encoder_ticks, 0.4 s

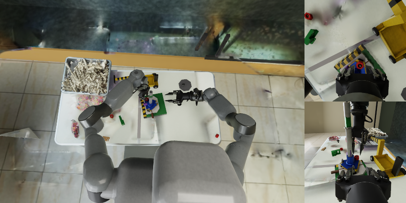R joints -8 56 -66 44 59 28 -57, 519 -46 136, 3 90 -43, 100 -3 -1, 44. L joints 10 -67 36 -60 -155 -6 -78, 520 98 111, -7 -13 -99, 91 -41 -1, 37. Camera 70 47 1388, 32 0 -95, 5 -100 1
1961,2689,1293,2552,2717,2369,1395,44,2161,1286,2454,1361,285,1976,1162,37

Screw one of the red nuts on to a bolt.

1961,2689,1293,2552,2717,2369,1395,45,2209,1298,2390,1309,303,1821,1173,37
